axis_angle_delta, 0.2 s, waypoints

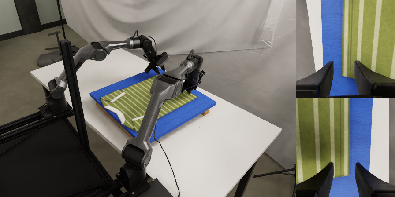R 525 -150 128, 31 18 -93, 95 -11 30, 33. L 548 90 126, 43 -19 -88, -89 9 -45, 31. Camera -402 -759 866, 57 57 -60, 71 -70 1

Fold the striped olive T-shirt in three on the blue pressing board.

right position: 1.2 -0.1 -0.5; rotation: 0.66 -0.28 0.70 1.5; gripper: 3.2
left position: 0.9 0.1 -0.7; rotation: -0.71 0.24 -0.66 0.7; gripper: 3.0
